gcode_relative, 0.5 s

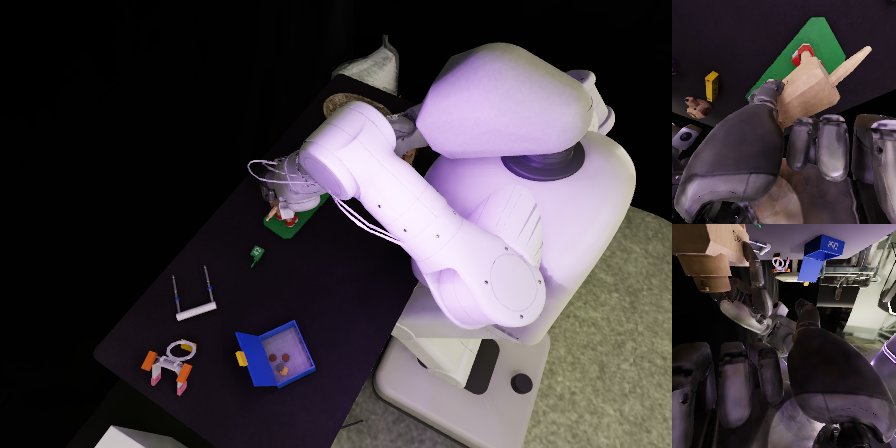R 424 -10 211, 27 87 -41, -71 -11 -70, 80, tips -61 -49 201, -59 -145 201, -25 -77 96, -5 -81 91, 14 -87 80. L 510 64 114, 0 -2 -100, 100 -8 0, 55, tips -49 63 200, -48 130 199, -22 72 103, -2 75 100, 16 82 87. Camera 62 534 1045, 27 -43 -86, -85 -53 0

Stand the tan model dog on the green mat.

T1 G91 G1 X0.0 Y0.0 Z0.0 A0.0 B0.0 C0.0 S82.3
T2 G91 G1 X-0.6 Y-0.5 Z-0.9 A-0.1 B-0.1 C-0.2 S38.9
